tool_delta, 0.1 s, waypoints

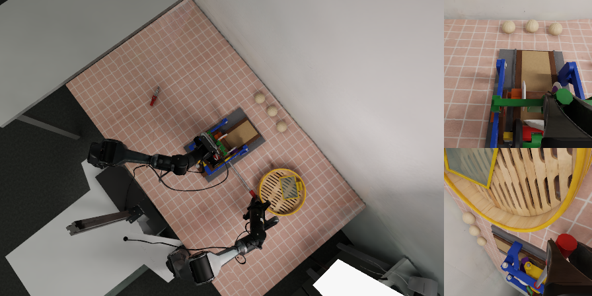R 157 1308 -44, 7 75 66, -70 51 -51, 18. L -21 1216 191, 61 64 46, 61 -1 -79, 15. Camera 1400, 0 99 14, 100 0 0

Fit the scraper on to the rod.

R500500501500500499482 L483507514498500502485
